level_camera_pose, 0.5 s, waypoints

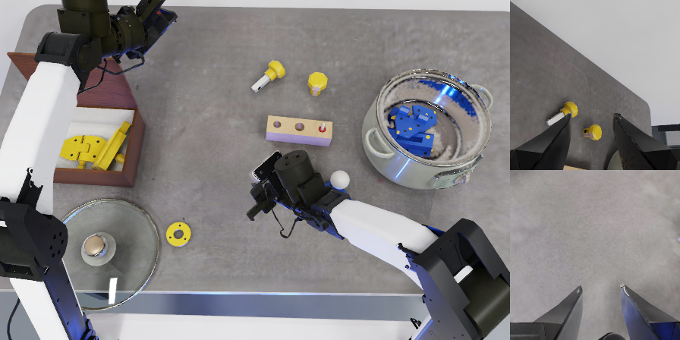R 18 823 345, -48 72 50, 72 0 69, 30. L -154 587 556, 51 50 69, 64 -76 8, 33. Camera 882, 1 91 41, 100 -1 0
R505706336452572550572500569030 L461647389551550569564424508033

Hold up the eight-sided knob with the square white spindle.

L474643394559534574579457457032
